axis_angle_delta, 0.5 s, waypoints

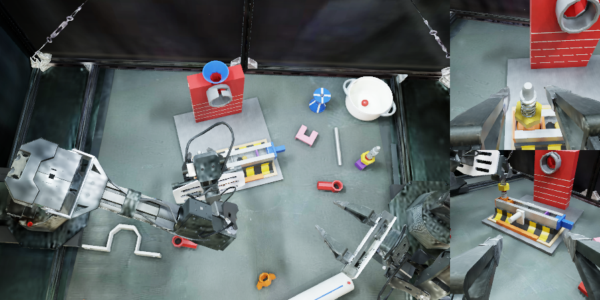R -22 -186 162, 60 80 -6, 80 -60 3, 60. L 110 96 145, 88 28 -38, 31 -95 0, 34. Camera -180 24 943, 36 2 -93, 5 -100 0

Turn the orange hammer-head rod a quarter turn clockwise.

right position: 0.0 0.0 0.0; rotation: -0.18 0.93 0.31 0.1
left position: 0.4 -0.3 5.7; rotation: -0.48 0.70 -0.53 3.0; gripper: 3.5
